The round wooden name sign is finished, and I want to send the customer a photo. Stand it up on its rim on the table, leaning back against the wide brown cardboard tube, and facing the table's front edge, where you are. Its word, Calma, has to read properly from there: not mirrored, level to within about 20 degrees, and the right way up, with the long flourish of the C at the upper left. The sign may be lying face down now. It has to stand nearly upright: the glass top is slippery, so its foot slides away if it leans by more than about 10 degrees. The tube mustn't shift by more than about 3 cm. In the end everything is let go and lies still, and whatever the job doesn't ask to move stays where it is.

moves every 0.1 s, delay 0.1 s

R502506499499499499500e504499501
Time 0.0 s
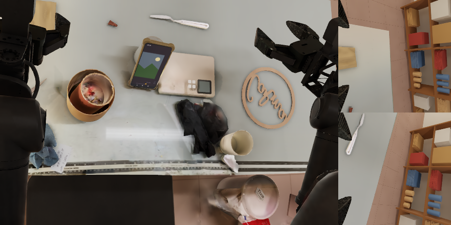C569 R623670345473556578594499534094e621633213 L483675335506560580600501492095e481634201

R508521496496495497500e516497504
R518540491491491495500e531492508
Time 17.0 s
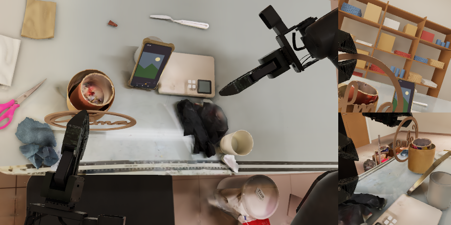C569 R594680294428551452543586528030e649600264 L511665278520502598529595492011e450608171

L502502505500500502490
L502503504
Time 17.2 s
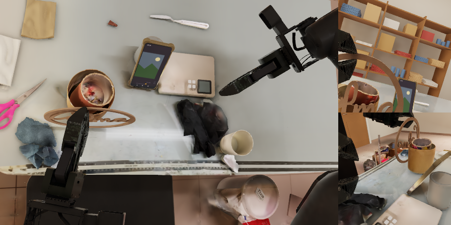C569 R594680294428551452543586528030e649600264 L511666279520502598528596492011e451609171

L501504505
L501504503
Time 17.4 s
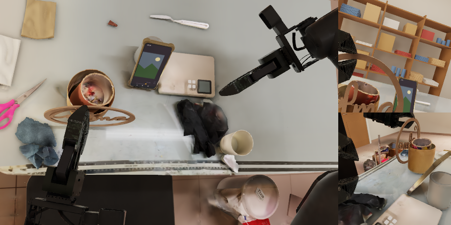C569 R594680294428551452543586528030e649600264 L511667280520502598527596492011e451610172

L501503501
L502503500
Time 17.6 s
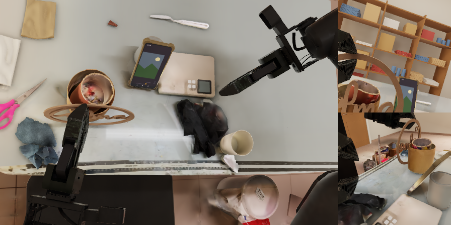C569 R594680294428551452543586528030e649600264 L511667281520502598527596492011e452610172

hold
hold
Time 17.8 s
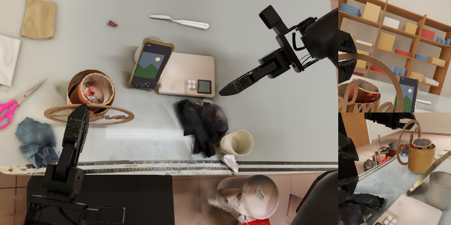C569 R594680294428551452543586528030e649600264 L511668281520503598527596492011e452610172

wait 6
L500500500500500500521
L500500499500500500521
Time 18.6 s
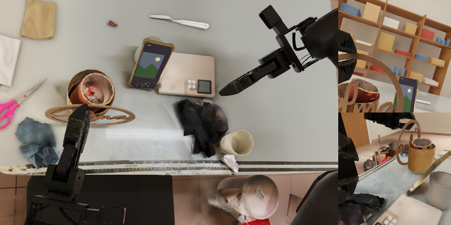C569 R594680294428551452543586528030e649600264 L512668281520502598527596492012e452611172

L500500499500500500518
L500500499500500500508
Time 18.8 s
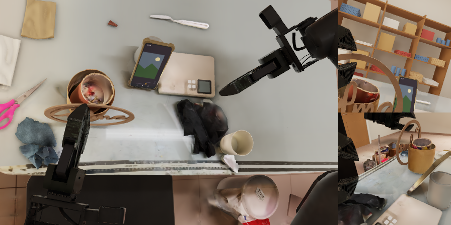C569 R594680294428551452543586528030e649600264 L512668281520502598527596492028e452611172

L499500496
L499500492
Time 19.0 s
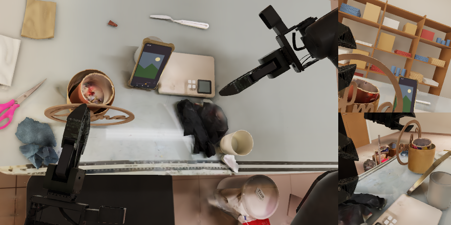C569 R594680294428551452543586528030e649600264 L512668281520502598527596493030e452610172

L499500480500500500505
L498499473500500500505
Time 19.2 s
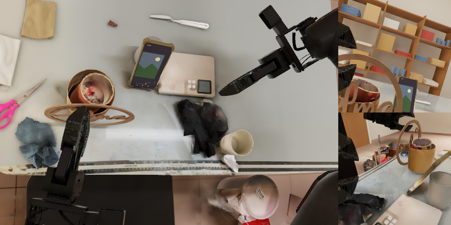C569 R594680294428551452543586528030e649600264 L511668279520502598527596493031e452610171

L498501472
L499501483
